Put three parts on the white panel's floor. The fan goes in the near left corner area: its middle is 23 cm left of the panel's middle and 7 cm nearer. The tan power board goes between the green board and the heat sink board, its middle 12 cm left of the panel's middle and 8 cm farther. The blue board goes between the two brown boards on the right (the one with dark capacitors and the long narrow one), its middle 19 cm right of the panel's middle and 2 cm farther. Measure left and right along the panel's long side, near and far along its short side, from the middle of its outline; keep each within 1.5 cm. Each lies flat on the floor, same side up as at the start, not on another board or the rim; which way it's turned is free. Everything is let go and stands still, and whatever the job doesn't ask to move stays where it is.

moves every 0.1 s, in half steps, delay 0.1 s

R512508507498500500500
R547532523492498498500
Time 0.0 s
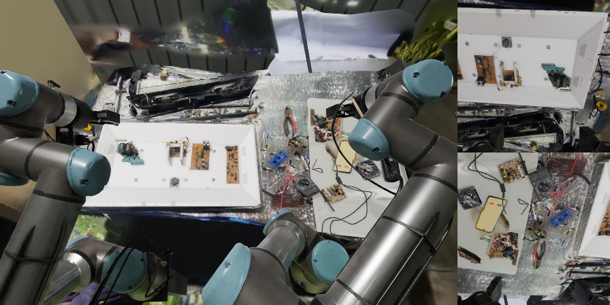C558 R588643374498588548400501494088 L408642364499587549400502495088

R597570546484496493500
R656620566475492490500
R710674579467488488500
R676650563471488490500
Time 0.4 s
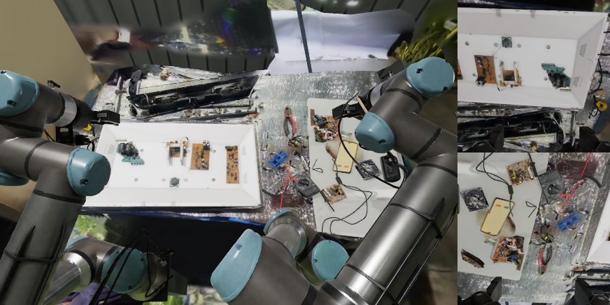C558 R598650379499590543400503492088 L408642364499587549400502495088

R701692558467486490500
R646648539474488492500
R672694533468486492500
R689740520462482494500
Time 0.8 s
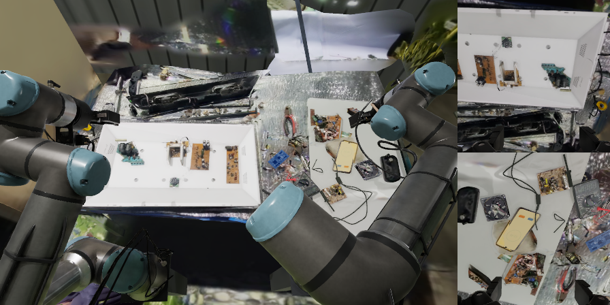C558 R621670386501595531401506487088 L408642364499587549400502495088

R654702511468484496500
R661738496464482498500
R613676491474486498500
R618702477470484500500
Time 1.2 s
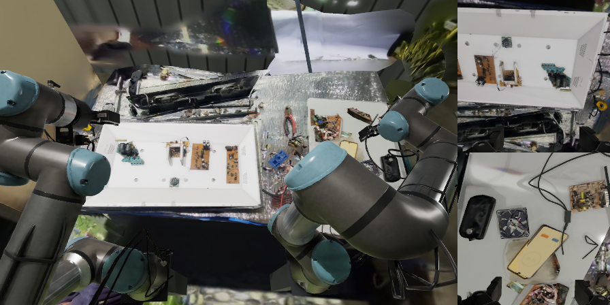C558 R641696388502598518402506479088 L408642364499587549400502495088

R610712467470482502500
R601710460470482502500
R578676463476486503500
R552622471484490503500
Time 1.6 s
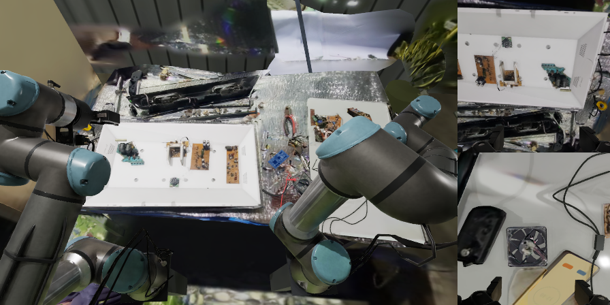C558 R655723385501600504404502471088 L408642364499587549400502495088

R529574482490494501500
R515540489496496502500
R508520495
R504510496
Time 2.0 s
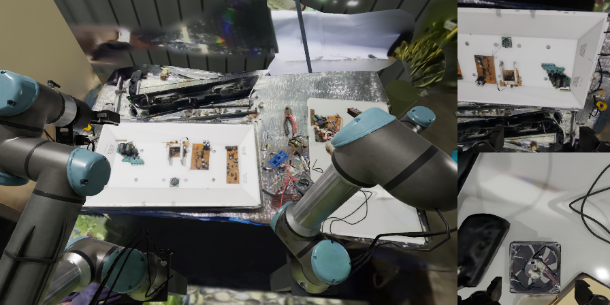C558 R659732383500600500405500468088 L408642364499587549400502495088

R502504498
hold
hold
hold
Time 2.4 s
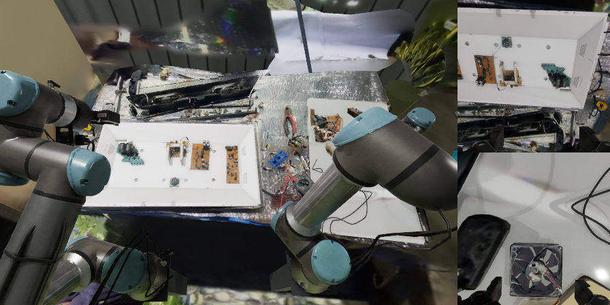C558 R659733382499600500405500468088 L408642364499587549400502495088

hold
R500510500
R502520500500502500500
R502532500500504500500
R504538500
R502544500
R502546500
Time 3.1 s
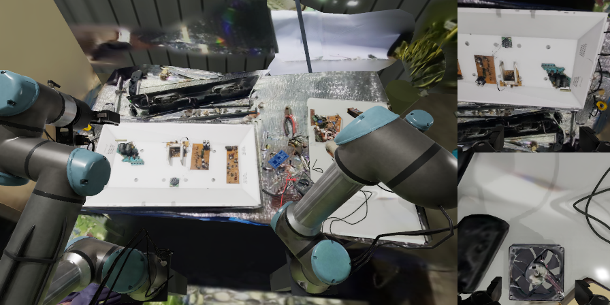C558 R659736382499600500405500469088 L408642364499587549400502495088

R502542500
R500542500
R500544500
R500540500
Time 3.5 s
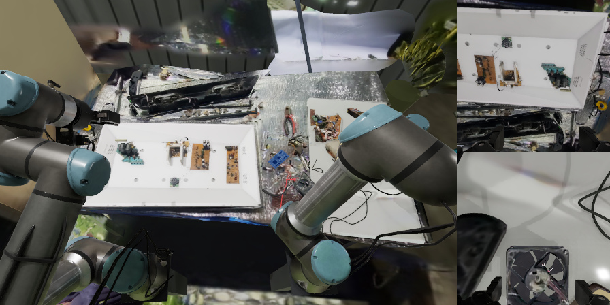C558 R660741382499600500405499469088 L408642364499587549400502495088

R500536500
R500532500
R500524500
R500518500
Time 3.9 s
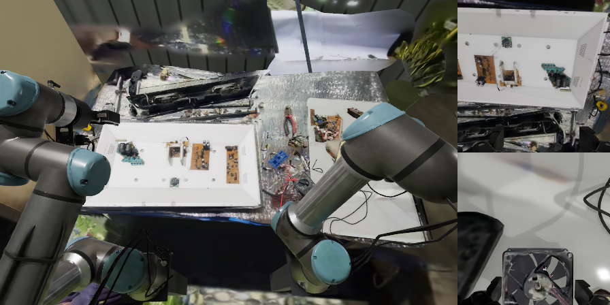C558 R660746382499600500405499469088 L408642364499587549400502495088

R500512500498500500494
R500506500498500500494
R500504500500500500487
R500500500500500498487
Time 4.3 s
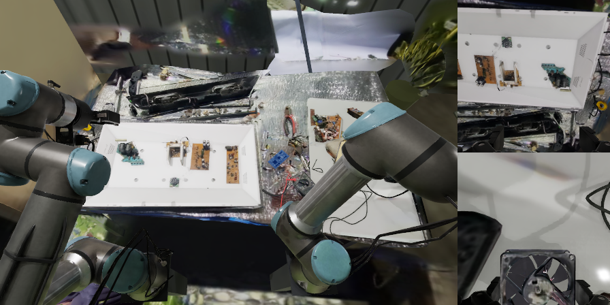C558 R659747382499600500405499469085 L408642364499587549400502495088

R500500502500500498460
R500500500500500498460
R498500500500500500460
R498500500500500500460
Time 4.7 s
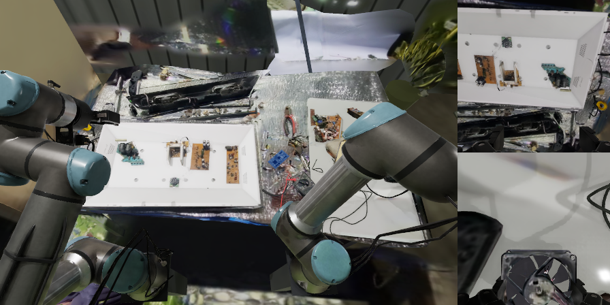C558 R660747382500600500405500469079 L408642364499587549400502495088

R498500500500500500460
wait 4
R498496500 L500488500
R498494500 L500476500
R498490500 L500464500
R498488500 L500456500
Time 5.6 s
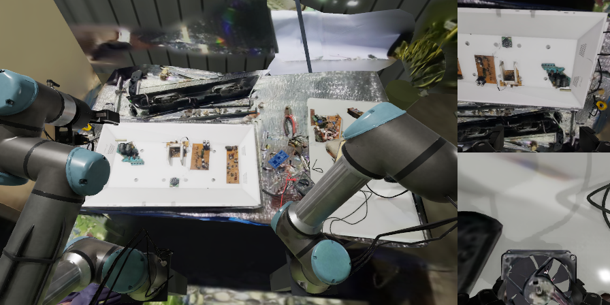C558 R660747382500600500405500469079 L408640364499587549400502495088

R500486500 L500452500
R500460500 L500432500
R502436502 L500414500
R500406506 L500398500
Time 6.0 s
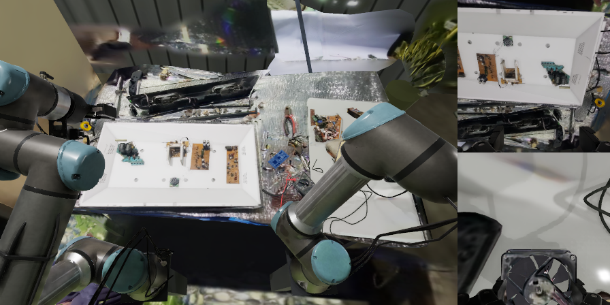C558 R659746382500600500405500469079 L408634364499587549400502495088

R497384510 L500386500
R486370527 L500380500
R475362543 L500378500
R475390541 L500400500
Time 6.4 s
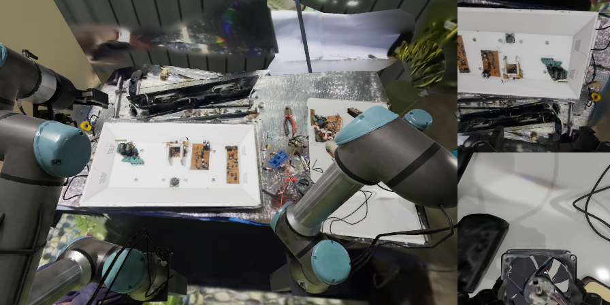C558 R659733383500600500405500469079 L408621364499587549400502495088

R480420533 L500424500
R487448521 L500448500
R493468514 L500464500
R495478510 L500474502
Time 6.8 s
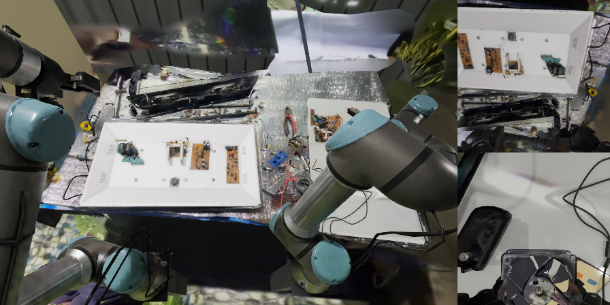C558 R656723387500600500405500469079 L408611364499587549400502495088

R498484506 L500478502
R498488506 L500482502
R498490504 L500484500
R498490504 L500486500
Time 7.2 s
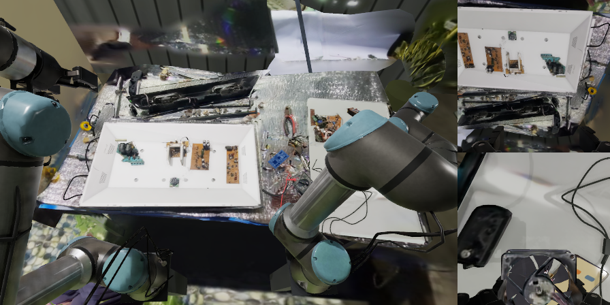C558 R656721388500600500405500469079 L408608364499587549400502495088

R500490504 L500488500
R500490504 L500488500
R500492504 L500490500
R500492502 L500490500
